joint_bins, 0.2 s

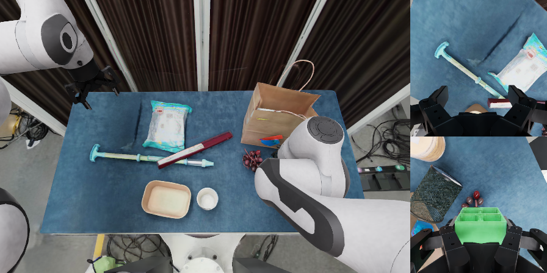R joints 5 -13 -6 -160 -2 147 77, 378 -248 140, 1 1 -100, -86 52 0, 59. L joints 15 15 -9 -103 -1 106 -75, 573 315 258, -19 -7 -98, 60 -80 -5, 85. Camera 175 -19 872, 41 1 -91, 2 -100 -1

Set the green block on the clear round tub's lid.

122 131 122 131 126 127 121 90 128 128 128 128 128 128 128 255
